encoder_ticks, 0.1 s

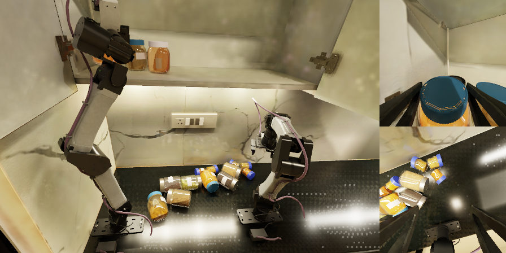R joints -20 70 70 -75 0 0, 221 -389 225, 23 -8 -97, -33 -94 0, 89. L joints -51 80 135 8 -72 64, 199 316 761, 83 49 28, 51 -86 -3, 77. Camera -455 107 758, 87 -13 -47, -11 -99 6
1822,2848,2841,1189,2048,2044,89,1464,2956,3580,2144,1227,2775,77

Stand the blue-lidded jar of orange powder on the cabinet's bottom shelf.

1822,2848,2841,1189,2048,2044,90,1483,2944,3558,2182,1214,2773,36
